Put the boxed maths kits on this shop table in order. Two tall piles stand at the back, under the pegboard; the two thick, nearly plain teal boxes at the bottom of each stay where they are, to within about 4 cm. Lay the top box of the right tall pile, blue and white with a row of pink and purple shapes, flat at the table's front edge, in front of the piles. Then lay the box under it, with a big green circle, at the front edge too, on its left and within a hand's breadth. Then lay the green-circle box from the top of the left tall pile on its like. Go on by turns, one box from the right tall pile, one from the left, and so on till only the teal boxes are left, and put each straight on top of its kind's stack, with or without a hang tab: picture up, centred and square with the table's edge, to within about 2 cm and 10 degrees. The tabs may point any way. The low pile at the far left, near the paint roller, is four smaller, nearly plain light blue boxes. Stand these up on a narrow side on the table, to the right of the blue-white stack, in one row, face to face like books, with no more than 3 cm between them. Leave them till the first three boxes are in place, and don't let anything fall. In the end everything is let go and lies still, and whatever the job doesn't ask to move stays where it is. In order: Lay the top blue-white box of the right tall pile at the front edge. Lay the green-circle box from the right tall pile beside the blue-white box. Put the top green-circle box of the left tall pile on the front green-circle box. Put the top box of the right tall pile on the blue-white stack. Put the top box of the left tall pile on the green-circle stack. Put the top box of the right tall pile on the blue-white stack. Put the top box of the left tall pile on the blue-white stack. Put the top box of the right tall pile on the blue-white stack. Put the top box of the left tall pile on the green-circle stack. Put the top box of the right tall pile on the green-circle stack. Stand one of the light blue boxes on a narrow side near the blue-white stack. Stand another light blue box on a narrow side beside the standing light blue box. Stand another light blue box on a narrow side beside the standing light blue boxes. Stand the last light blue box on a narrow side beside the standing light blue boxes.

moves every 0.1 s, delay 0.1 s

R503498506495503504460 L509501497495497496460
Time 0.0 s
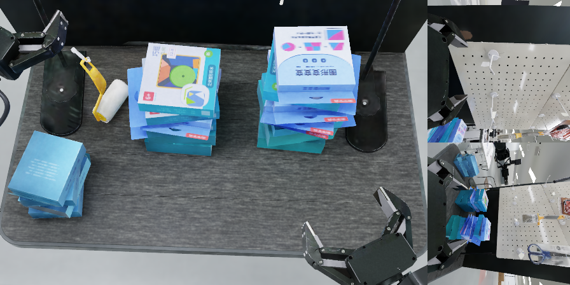C565 R541670312458501591591502542107e569655177 L443642376552487585585501448107e435652245

R507496511491505508460 L519502494489495492460
R509490514490506510460e510502508 L527501490488495490460e507511479
R510491515489507510460e516503511 L526501490488494489460e503509481
R506491514490506509460 L528504489487495491460
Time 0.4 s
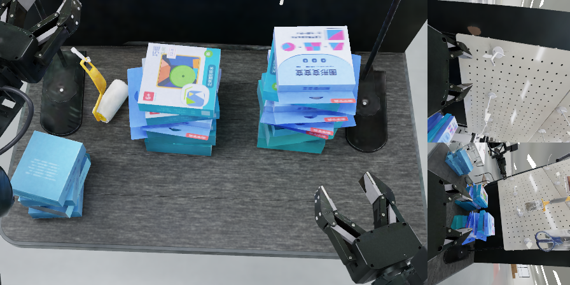C565 R544669316465510593593519533059e570656179 L450643374543495590589483457059e439655240

R506491514490506510460 L528503489487494490460
R509491515489507511463e505506519 L528501490487494489463
R511490516489507510477e510506522 L526502491487494489476e511503495
R510491516490506509493 L525501492488493490493e508502497
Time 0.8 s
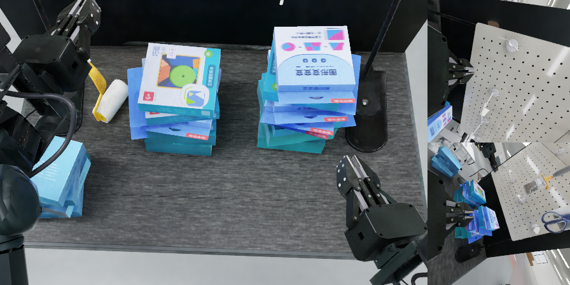C565 R547667322472522593590538519003e570658186 L461645371534509594588461472004e446657236

R510490516490507510500 L526504491487494491500
R510491516489507510500e497506529 L528503491487495489500
R511490517490507510500e502505531 L526502491488494490500e500500501
R512493517490507509500 L526502492488494490500e498499503
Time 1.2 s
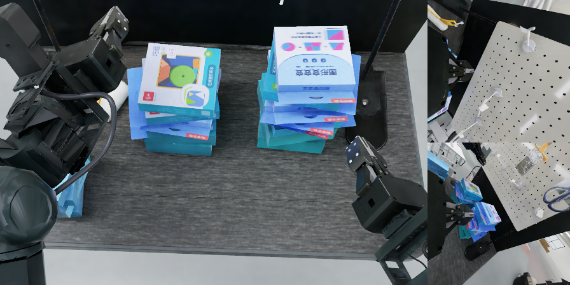C565 R550665328476534591584554502000e568661197 L471647367527523594582444491000e449658236

R511493516489507510500 L527504492487495490500
R511492516489507510500e505501533 L526504493487494491500
R512493517489507510500e508499532 L527503493488494490500e501498507
R511494517489507510500 L528504492488494490500e499497507
